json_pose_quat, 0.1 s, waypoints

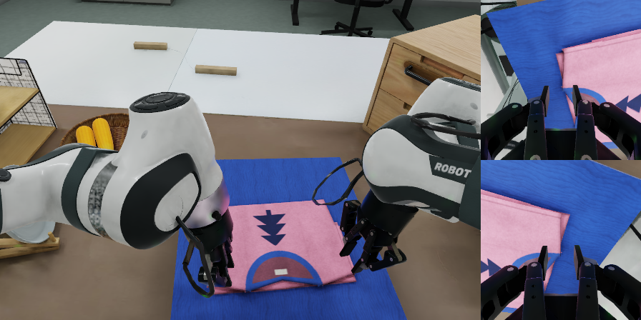R 300 -169 154, -11 21 -97, -91 -42 1, 34. L 254 57 156, -3 -22 -98, 100 -5 -2, 34. Camera -65 20 702, 75 4 -66, 7 -100 2
{"right": {"position": [0.300, -0.169, 0.154], "rotation": [0.061, -0.837, 0.534, 0.103], "gripper": 0.034}, "left": {"position": [0.254, 0.057, 0.156], "rotation": [0.068, 0.719, 0.686, -0.087], "gripper": 0.034}}

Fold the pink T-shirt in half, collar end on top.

{"right": {"position": [0.312, -0.233, 0.220], "rotation": [0.058, -0.838, 0.534, 0.091]}, "left": {"position": [0.245, 0.123, 0.221], "rotation": [0.076, 0.718, 0.688, -0.078]}}
